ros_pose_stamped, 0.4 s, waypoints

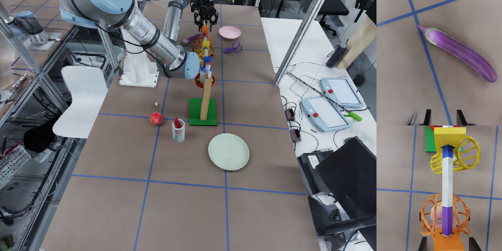R 438 36 350, 1 0 -100, -100 -6 -1, 64. L 436 397 149, 1 -1 -100, 32 95 0, 40. Camera 406 -1129 996, -2 57 -82, 100 7 2
right_pose: {position: {x: 0.4384, y: 0.0358, z: 0.3501}, orientation: {x: -0.728, y: 0.686, z: -0.002, w: 0.003}}
right_gripper: {position: 0.0644}
left_pose: {position: {x: 0.4364, y: 0.3973, z: 0.1492}, orientation: {x: 0.163, y: 0.987, z: -0.004, w: 0.008}}
left_gripper: {position: 0.0403}

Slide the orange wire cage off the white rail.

right_pose: {position: {x: 0.4394, y: 0.0347, z: 0.3464}, orientation: {x: -0.728, y: 0.686, z: -0.001, w: -0.001}}
right_gripper: {position: 0.0113}
left_pose: {position: {x: 0.3906, y: 0.4671, z: 0.2013}, orientation: {x: 0.048, y: 0.999, z: 0.000, w: -0.001}}
left_gripper: {position: 0.0402}
